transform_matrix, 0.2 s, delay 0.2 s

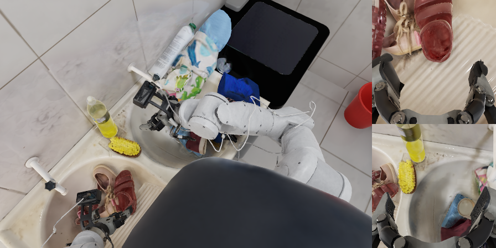R 453 -238 199, 80 13 -59, 17 -99 1, 120. L 386 67 20, 23 -50 -83, -68 -69 23, 103. Camera 152 -14 892, 24 -34 -91, -81 -58 0
right matrix: 0.582 0.168 0.795 0.453 0.107 -0.986 0.130 -0.238 0.806 0.009 -0.592 0.199; gripper: 0.120
left matrix: 0.697 -0.680 0.228 0.386 -0.513 -0.695 -0.504 0.067 0.502 0.234 -0.833 0.020; gripper: 0.103

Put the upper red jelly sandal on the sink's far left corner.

left matrix: 0.713 -0.680 0.169 0.390 -0.502 -0.664 -0.555 0.056 0.490 0.310 -0.815 0.006; gripper: 0.101
